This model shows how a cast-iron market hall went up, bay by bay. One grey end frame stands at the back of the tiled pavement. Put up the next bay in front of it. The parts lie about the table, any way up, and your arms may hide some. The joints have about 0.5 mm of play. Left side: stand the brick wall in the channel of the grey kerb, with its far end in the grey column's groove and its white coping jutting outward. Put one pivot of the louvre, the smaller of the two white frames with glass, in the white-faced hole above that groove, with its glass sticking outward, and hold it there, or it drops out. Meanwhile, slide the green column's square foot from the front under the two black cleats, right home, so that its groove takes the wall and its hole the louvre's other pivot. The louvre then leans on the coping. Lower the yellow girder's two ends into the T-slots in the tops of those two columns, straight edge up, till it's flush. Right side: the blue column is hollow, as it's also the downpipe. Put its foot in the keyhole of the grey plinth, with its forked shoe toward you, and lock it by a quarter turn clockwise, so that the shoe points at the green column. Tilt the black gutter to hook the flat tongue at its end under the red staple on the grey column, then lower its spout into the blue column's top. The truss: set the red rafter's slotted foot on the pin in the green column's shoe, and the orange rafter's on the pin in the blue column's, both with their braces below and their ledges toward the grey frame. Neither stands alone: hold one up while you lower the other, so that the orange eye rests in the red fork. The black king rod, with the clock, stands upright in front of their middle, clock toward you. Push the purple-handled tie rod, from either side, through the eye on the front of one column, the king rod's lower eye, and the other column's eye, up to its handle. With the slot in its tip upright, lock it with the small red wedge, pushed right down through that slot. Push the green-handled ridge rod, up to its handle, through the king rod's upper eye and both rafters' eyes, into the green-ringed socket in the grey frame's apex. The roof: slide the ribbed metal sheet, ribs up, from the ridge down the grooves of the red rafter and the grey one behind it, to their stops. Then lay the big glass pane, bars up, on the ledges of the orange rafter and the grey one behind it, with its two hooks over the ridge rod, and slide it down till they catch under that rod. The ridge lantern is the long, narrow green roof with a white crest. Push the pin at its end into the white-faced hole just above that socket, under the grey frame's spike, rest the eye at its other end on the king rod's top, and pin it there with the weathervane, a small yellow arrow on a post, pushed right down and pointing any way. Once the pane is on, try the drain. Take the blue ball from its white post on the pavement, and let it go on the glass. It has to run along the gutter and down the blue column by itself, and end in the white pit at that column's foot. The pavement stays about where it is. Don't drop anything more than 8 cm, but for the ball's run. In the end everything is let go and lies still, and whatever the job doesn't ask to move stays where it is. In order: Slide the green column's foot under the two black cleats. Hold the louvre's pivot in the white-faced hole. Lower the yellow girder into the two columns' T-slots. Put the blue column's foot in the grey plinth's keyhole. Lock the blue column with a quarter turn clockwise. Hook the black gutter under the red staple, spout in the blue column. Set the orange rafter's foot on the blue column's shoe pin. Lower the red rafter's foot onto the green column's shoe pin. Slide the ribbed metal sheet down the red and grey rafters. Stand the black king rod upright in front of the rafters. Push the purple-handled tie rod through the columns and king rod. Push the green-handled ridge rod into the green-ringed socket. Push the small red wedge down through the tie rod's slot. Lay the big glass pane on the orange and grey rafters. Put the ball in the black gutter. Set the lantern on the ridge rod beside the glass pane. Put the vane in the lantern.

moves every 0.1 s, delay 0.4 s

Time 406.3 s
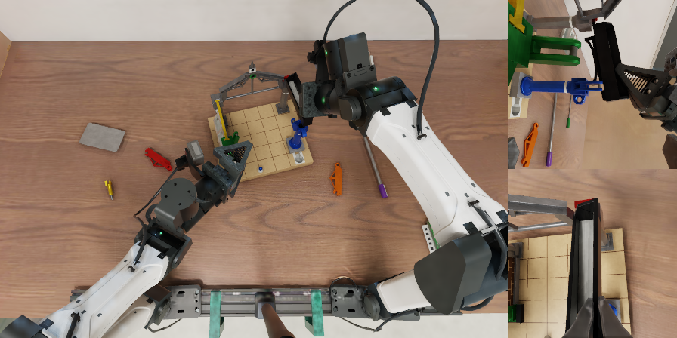C571 R528648341473581553596520519003 L495651308564518575514402511092

hold
R498499502
R497499503
R496499504
R496499505501501500498
R496500506502501500498
R497500506
R499500504
R501500502
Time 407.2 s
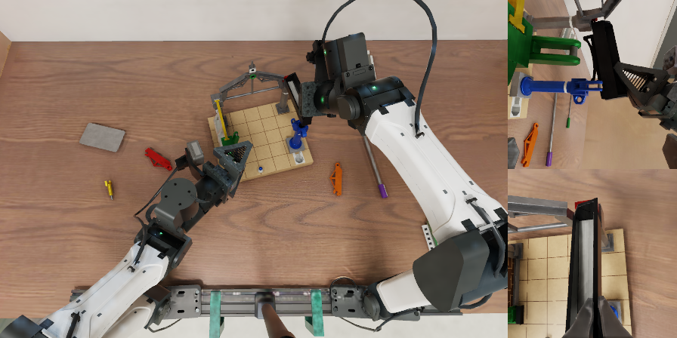C571 R527648342473580553596520519003 L495651308564518575514402511092

R501500502
R500500502
R500500502
R500500502
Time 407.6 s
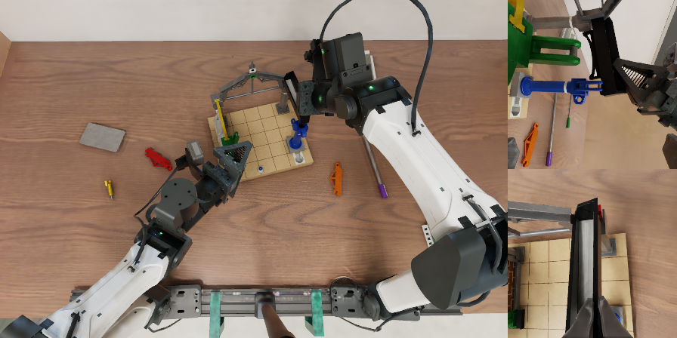C571 R527648343472580554596520519003 L495651308564518575514402511092

R501500502
R500500502
R500500502
R500500502
hold
R500499502
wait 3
R501501502503500500498
R503502503506500501498
R503505500507500501498
R503505498507500501498
R503503498505500501498
R502502499503500500498
R502501499
R502501499
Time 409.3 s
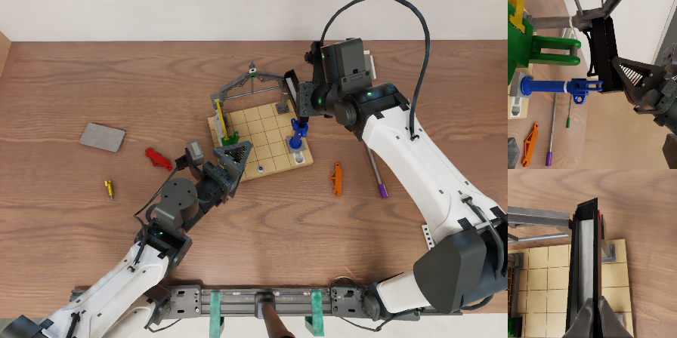C571 R527650344471576558596521520003 L495651308564518575514402511092

R502501499
R502501499
R502501499
R502501499
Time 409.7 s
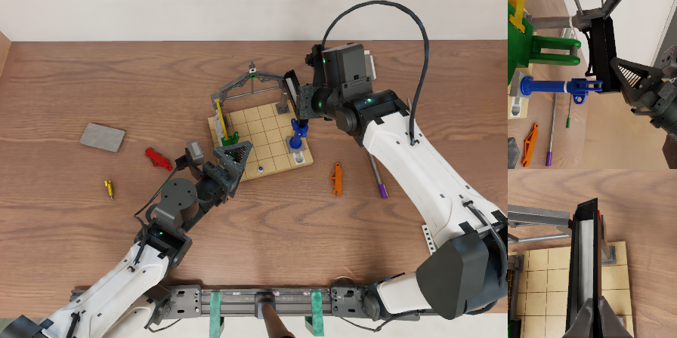C571 R527650344471575559596521520003 L495651308564518575514402511092

R502501499
R502501499
R502501499
R502501499
R502501499
R502501499
R502501499
R502503498505500501498
R502506497509499501498
R502506497508499501498
R501503498505500500498
R501501498
R501501499
R502501499
R502501499
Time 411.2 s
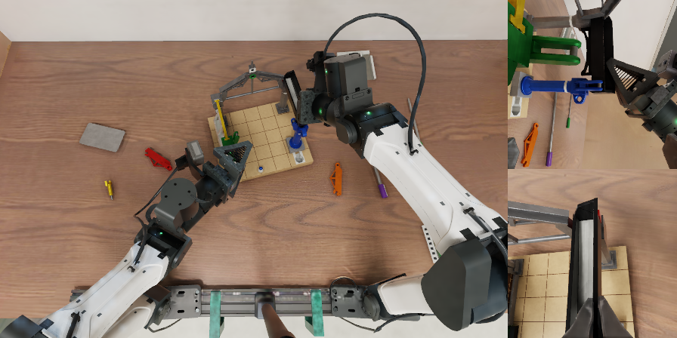C571 R527651343469570564595522522003 L495651308564518575514402511092

R502501499
R501501499
R501501499
R501501499
R502501499
R501501499
R501501499
R502501499
R502501499
R501501499
R501501499
R502501499
R502501499
R501501499
R501501499
R501501499
R501501499
R502501499
R502501499
R502501499
R501501499
R501501499
R502501499
R502501499
R501501499
R501501499
R502501499
R502501499
R502501499
R501501499
R504502499504500500498
R506503500506500500498
R505505499506500501498
R504505498507500501498
R504504498505500500498
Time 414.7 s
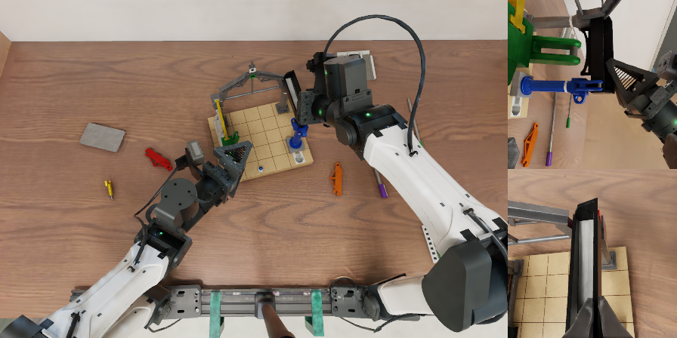C571 R527651343469570565595521522003 L495651308564518575514402511092

R504503498
R504502499
R503502499
R503502499
